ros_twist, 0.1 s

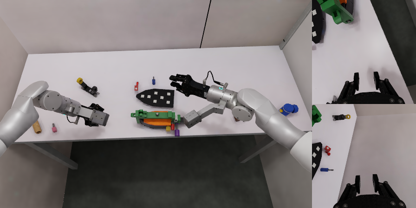R 579 -63 229, 51 83 -22, 15 17 97, 25. L 503 223 77, 16 -43 -89, -91 30 -30, 30. Camera 147 -7 867, 47 1 -88, 0 -100 -1

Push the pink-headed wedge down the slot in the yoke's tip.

right_twist: {linear: {x: 0.000, y: 0.000, z: 0.000}, angular: {x: 0.00, y: 0.00, z: 0.00}}
right_gripper: {position: 0.026}
left_twist: {linear: {x: -0.051, y: 0.274, z: -0.036}, angular: {x: 1.13, y: -0.63, z: -0.71}}
left_gripper: {position: 0.030}
